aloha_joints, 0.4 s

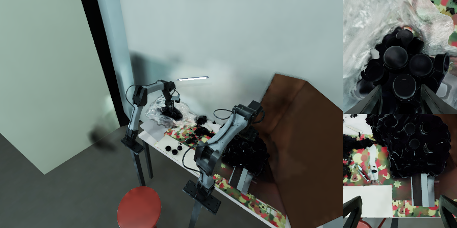R joints -12 77 99 -83 -7 -11, 279 -351 326, 49 1 -87, 1 -100 -1, 98. L joints -3 116 110 -71 15 59, 436 243 170, 19 -27 -94, -89 -45 -6, 49. Camera -382 -388 881, 63 49 -61, 62 -79 0
[-0.051, 2.031, 1.923, -1.243, 0.260, 1.036, 0.50, -0.216, 1.344, 1.731, -1.453, -0.120, -0.190, 1.00]

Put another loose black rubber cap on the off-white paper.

[-0.040, 2.032, 1.934, -1.256, 0.280, 1.044, 0.50, -0.216, 1.344, 1.731, -1.453, -0.120, -0.190, 1.00]
